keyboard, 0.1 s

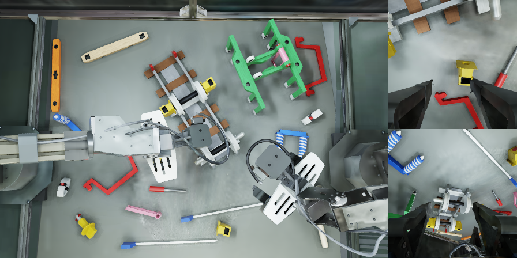R 169 692 -17, -32 91 26, -66 -2 -75, 67. L -76 755 44, 1 100 0, 25 0 -97, 43. Camera 845, 1 99 13, 100 -1 0

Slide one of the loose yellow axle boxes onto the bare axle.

L> a2 f2 s2
